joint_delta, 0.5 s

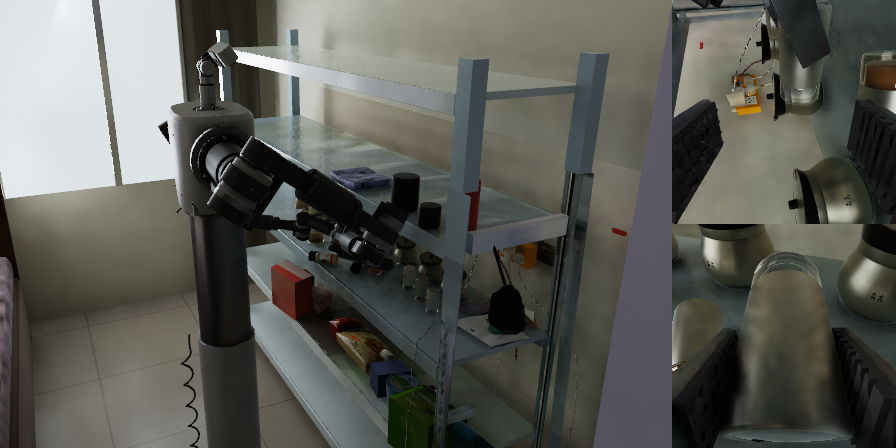R joints -37 94 -6 -71 -11 56 88, 584 36 66, 82 35 -45, 39 -92 0, 39. L joints 61 67 130 73 -107 -26 -9, 557 129 100, 61 -76 -21, -6 22 -97, 58. Camera -287 -1655 904, 35 87 -34, 93 -37 0

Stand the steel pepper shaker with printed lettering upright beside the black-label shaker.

R509496496468504515496488 L497507500492493497508501
